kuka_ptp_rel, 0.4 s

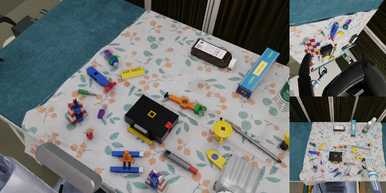R joints 19 -80 9 -119 -51 76 -50, 339 -261 87, 16 50 -85, 98 -1 18, 33, tips -36 68 129, -36 122 136, -33 84 80, -50 84 71, -68 90 65. L joints 1 -62 -4 -101 84 90 9, 312 434 205, 54 -59 -60, 82 21 53, 99, tips 45 33 128, 48 147 139, 39 83 80, 54 84 68, 70 91 59. Camera 9 -247 822, 48 32 -82, 55 -83 0

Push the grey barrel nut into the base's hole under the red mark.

R: PTP_REL {A1 5.41, A2 -5.14, A3 2.96, A4 -0.65, A5 11.45, A6 2.23, A7 -6.61}
R: GRIP(30.4)
